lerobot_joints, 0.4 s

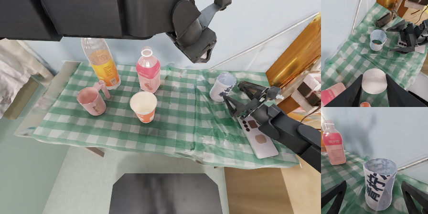R joints -1 48 30 -93 -40 12 -18, 526 -244 98, 81 58 -3, 58 -81 0, 89. L joints 86 -18 -94 106 90 26 -47, 534 -86 258, 24 -54 -81, -88 -48 6, 36. Torso joints 116. Base. Camera 220 23 521, 50 0 -87, 0 -100 0
{"right_j1.pos": -1.3, "right_j2.pos": 48.5, "right_j3.pos": 30.3, "right_j4.pos": -92.9, "right_j5.pos": -39.9, "right_j6.pos": 11.5, "right_j7.pos": -17.6, "right_grip.pos": 89, "left_j1.pos": 85.8, "left_j2.pos": -18.5, "left_j3.pos": -94.4, "left_j4.pos": 105.6, "left_j5.pos": 90.5, "left_j6.pos": 25.6, "left_j7.pos": -47.3, "left_grip.pos": 36, "t1.pos": 115.9, "forward.pos": 0.0, "left.pos": 0.0, "turn_left.pos": 0.0}

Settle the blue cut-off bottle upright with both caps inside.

{"right_j1.pos": -1.3, "right_j2.pos": 47.9, "right_j3.pos": 29.7, "right_j4.pos": -92.7, "right_j5.pos": -39.7, "right_j6.pos": 12.4, "right_j7.pos": -16.9, "right_grip.pos": 90, "left_j1.pos": 85.2, "left_j2.pos": -18.5, "left_j3.pos": -95.1, "left_j4.pos": 105.6, "left_j5.pos": 86.7, "left_j6.pos": 20.1, "left_j7.pos": -45.3, "left_grip.pos": 0, "t1.pos": 115.9, "forward.pos": 0.0, "left.pos": 0.0, "turn_left.pos": 0.0}
